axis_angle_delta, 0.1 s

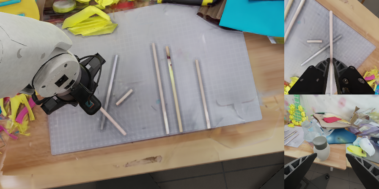R 259 -410 164, 76 31 -57, 38 -93 1, 82. L 345 241 37, -1 -1 -100, -71 71 0, 7. Camera 147 -2 872, 23 15 -96, 3 -99 -14

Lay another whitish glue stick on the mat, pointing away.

left position: 0.0 0.2 0.3; rotation: 0.88 0.26 0.39 0.2; gripper: 0.0
